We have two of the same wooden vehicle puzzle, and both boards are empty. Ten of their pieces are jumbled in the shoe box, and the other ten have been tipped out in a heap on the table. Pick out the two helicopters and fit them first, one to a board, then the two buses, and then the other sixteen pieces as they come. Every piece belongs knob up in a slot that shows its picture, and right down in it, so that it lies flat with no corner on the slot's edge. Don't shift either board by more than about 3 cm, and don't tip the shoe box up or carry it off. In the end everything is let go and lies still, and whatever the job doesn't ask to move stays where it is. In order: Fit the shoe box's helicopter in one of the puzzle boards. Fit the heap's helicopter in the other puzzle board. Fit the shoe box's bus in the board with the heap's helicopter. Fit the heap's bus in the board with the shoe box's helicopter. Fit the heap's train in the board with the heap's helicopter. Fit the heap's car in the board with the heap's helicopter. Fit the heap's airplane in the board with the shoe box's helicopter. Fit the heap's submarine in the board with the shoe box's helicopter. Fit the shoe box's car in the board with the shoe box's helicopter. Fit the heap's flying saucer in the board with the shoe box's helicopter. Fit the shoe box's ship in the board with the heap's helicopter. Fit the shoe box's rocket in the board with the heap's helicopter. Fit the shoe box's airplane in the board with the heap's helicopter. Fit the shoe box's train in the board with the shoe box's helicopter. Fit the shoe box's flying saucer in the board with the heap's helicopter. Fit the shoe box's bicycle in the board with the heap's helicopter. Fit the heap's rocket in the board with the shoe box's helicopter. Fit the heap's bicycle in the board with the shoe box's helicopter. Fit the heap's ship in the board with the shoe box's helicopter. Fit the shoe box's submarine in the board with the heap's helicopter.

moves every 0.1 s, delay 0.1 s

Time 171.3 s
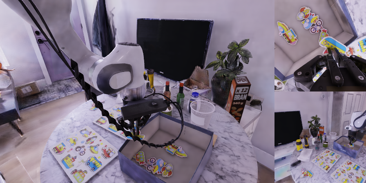C529 R487613366500600499405499470012e424468310

R413503524501515499490
R415504524500515499490
R413509520500515499490
R412513516500515499490
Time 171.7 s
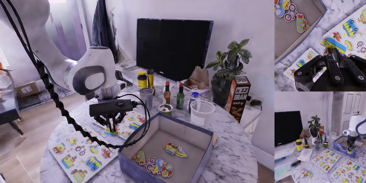C529 R462617376499600499401499483012e417466312

R410523504500516499490
R409531493500516499490
R414541477500516499490
R420549464500515500490
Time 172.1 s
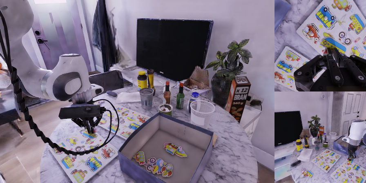C529 R435624380500600500400500496012e412467316

R437548457500515500490
R452544455500516501490
R471534464500514500490
R483526474500512500490
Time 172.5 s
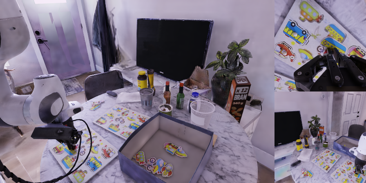C529 R416638369500600500400500509012e410471326

R493515485500510499490
R499508492500508499490
R501503495500506499490
R502500496500505499490
